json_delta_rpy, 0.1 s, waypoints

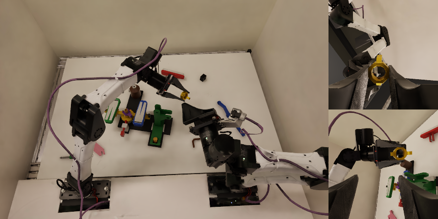R 185 -121 336, 99 12 2, 8 -52 -85, 66. L 281 -109 277, -36 -84 -40, 73 -52 45, 31. Camera -169 -24 945, 51 -1 -86, -4 -100 -1

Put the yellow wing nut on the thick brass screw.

{"right": {"position": {"x": -0.5, "y": -0.8, "z": -3.6}, "rotation": {"roll": -1.1, "pitch": 0.3, "yaw": -0.7}, "grip": 0.81}, "left": {"position": {"x": -21.8, "y": 4.8, "z": 42.0}, "rotation": {"roll": -2.3, "pitch": 4.6, "yaw": -0.9}, "grip": 0.21}}
